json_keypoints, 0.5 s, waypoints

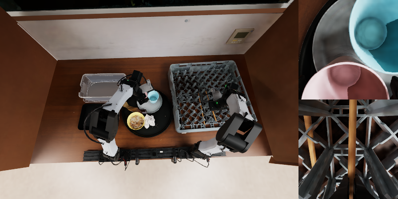R 278 -401 62, 8 1 -100, 3 -100 -1, 7. L 377 63 83, 13 -30 -94, -90 -44 2, 96. Camera 35 25 895, 36 0 -93, -4 -100 -1
{"right": {"points": [268.6, -402.3, 182.0, 278.0, -387.7, 62.5, 278.8, -414.6, 62.3]}, "left": {"points": [361.1, 99.3, 195.9, 324.6, 37.8, 83.5, 428.6, 88.2, 81.6]}}

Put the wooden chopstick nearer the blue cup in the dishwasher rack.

{"right": {"points": [269.6, -401.3, 179.5, 277.8, -390.4, 59.8, 278.3, -410.4, 59.7]}, "left": {"points": [361.8, 99.2, 196.3, 325.7, 38.4, 83.4, 429.7, 89.0, 82.2]}}
